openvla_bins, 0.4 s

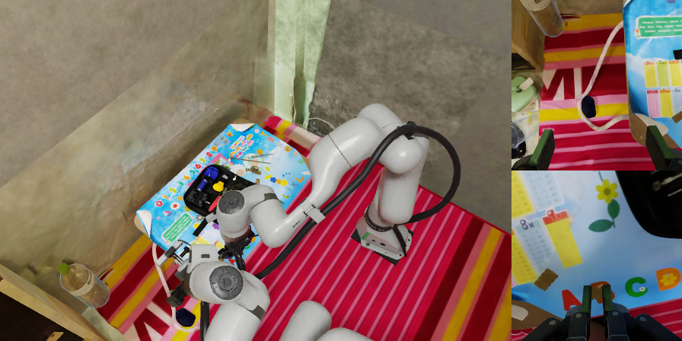R -60 276 1277, 1 57 82, 78 -52 35, 15. L -201 309 1074, -42 24 87, 59 -66 47, 91. Camera 1231, 0 -55 -84

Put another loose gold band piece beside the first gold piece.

128 126 125 129 128 128 82 128 128 128 128 128 128 255
